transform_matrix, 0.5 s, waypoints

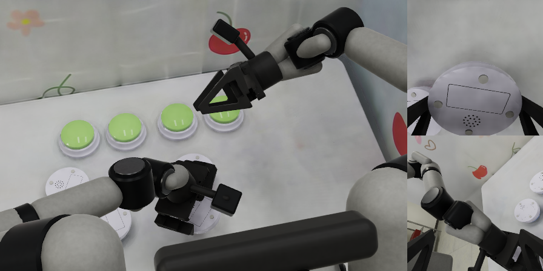R 403 -35 305, -26 94 -24, 63 -2 -77, 89. L 322 -6 96, -4 -30 -95, -82 55 -14, 87. Camera -176 86 1109, 54 -11 -83, -21 -98 0
right matrix: 0.729 0.634 -0.258 0.403 0.350 -0.021 0.937 -0.035 0.588 -0.773 -0.237 0.305; gripper: 0.089
left matrix: -0.569 -0.821 -0.038 0.322 -0.777 0.552 -0.303 -0.006 0.270 -0.142 -0.952 0.096; gripper: 0.087

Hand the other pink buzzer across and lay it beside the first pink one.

right matrix: 0.728 0.635 -0.258 0.403 0.351 -0.022 0.936 -0.034 0.588 -0.773 -0.239 0.305; gripper: 0.090
left matrix: -0.642 -0.767 -0.001 0.313 -0.767 0.642 -0.009 -0.022 0.007 -0.005 -1.000 0.054; gripper: 0.046
